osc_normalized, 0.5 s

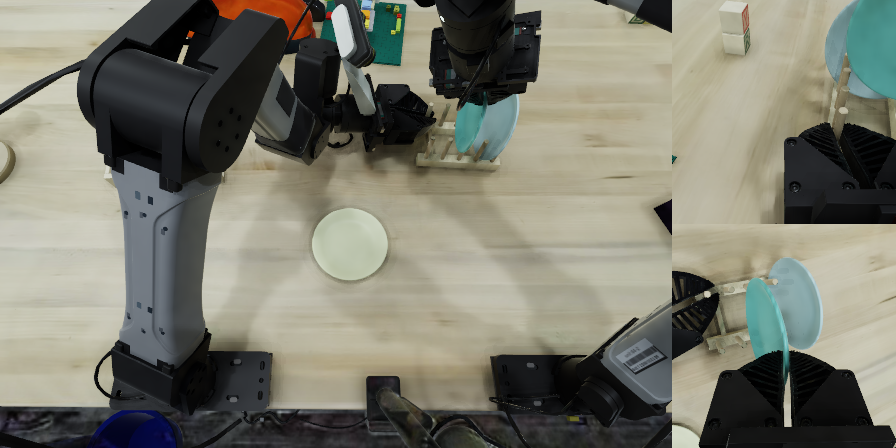R 343 -126 161, 29 -41 -87, -20 -91 36, 4. L 401 -84 42, 17 -96 -22, -98 -18 3, 7. Camera 22 57 530, 36 1 -93, 1 -100 -1

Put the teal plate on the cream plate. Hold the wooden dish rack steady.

[-0.010, -0.004, 0.075, -0.001, 0.009, 0.000, 1.00, -0.002, 0.000, 0.000, 0.000, 0.000, 0.000, 1.00]
